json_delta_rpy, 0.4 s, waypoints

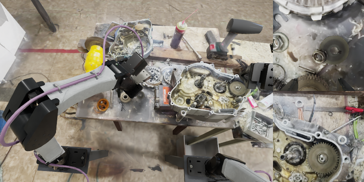R 279 -351 311, 48 2 -88, 0 -100 -2, 90. L 308 33 71, 18 -20 -96, -72 -70 1, 35. Camera 51 3 723, 35 2 -93, 7 -100 0

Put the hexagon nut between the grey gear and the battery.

{"left": {"position": {"x": -3.0, "y": 0.5, "z": -6.8}, "rotation": {"roll": 0.9, "pitch": 0.9, "yaw": 0.2}}}
